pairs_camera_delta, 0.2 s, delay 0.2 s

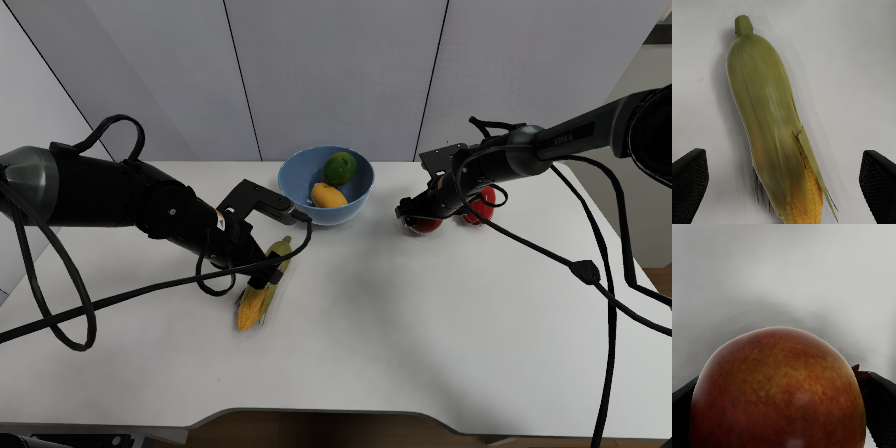R 185 -19 654, -9 29 95, 97 -20 15, 82. L -130 61 504, 22 39 90, 82 43 -38, 84. Camera 523, -2 -65 -76

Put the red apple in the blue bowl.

R: position x=-54 y=-77 z=-74 rotation rx=+1.5 ry=-1.9 rz=+2.8 grip=-41 | L: position x=+0 y=+0 z=+0 rotation rx=-0.1 ry=+0.0 rz=+0.0 grip=+1
